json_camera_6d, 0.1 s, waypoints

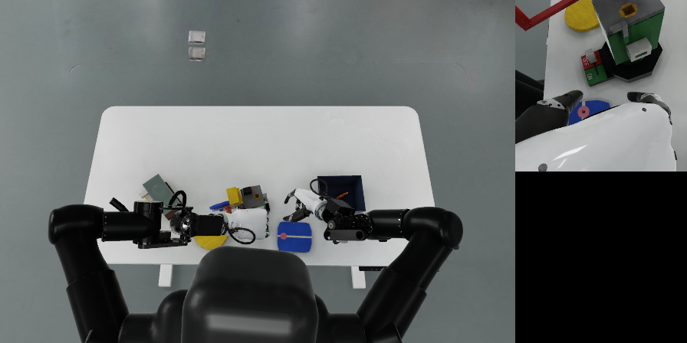R 87 124 1164, -68 40 61, 8 -79 60, 50, tips -18 111 203, -17 182 218, -32 110 174, -53 115 167, -72 125 156. L -17 175 1064, 1 41 91, 100 1 -2, 35, tips 30 110 190, 33 181 200, 39 126 149, 60 131 142, 82 135 135. Camera 1221, -2 -40 -92
{"right": {"position": [0.087, 0.124, 1.164], "rotation": [-0.726, -0.460, -0.511, 0.079, -0.794, 0.603], "gripper": 0.050, "thumb": [-0.018, 0.111, 0.203], "index": [-0.017, 0.182, 0.218], "middle": [-0.032, 0.110, 0.174], "ring": [-0.053, 0.115, 0.167], "little": [-0.072, 0.125, 0.156]}, "left": {"position": [-0.017, 0.175, 1.064], "rotation": [0.017, -0.911, 0.412, 1.000, 0.010, -0.020], "gripper": 0.035, "thumb": [0.030, 0.110, 0.190], "index": [0.033, 0.181, 0.200], "middle": [0.039, 0.126, 0.149], "ring": [0.060, 0.131, 0.142], "little": [0.082, 0.135, 0.135]}}

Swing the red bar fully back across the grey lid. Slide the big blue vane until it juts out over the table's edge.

{"right": {"position": [0.093, 0.129, 1.169], "rotation": [-0.718, -0.453, -0.528, 0.064, -0.799, 0.598], "gripper": 0.058, "thumb": [-0.018, 0.111, 0.203], "index": [-0.017, 0.182, 0.218], "middle": [-0.032, 0.110, 0.174], "ring": [-0.053, 0.115, 0.167], "little": [-0.072, 0.125, 0.156]}, "left": {"position": [-0.017, 0.175, 1.064], "rotation": [0.016, -0.911, 0.413, 1.000, 0.009, -0.019], "gripper": 0.031, "thumb": [0.030, 0.112, 0.190], "index": [0.032, 0.181, 0.200], "middle": [0.039, 0.126, 0.149], "ring": [0.060, 0.131, 0.142], "little": [0.082, 0.135, 0.135]}}
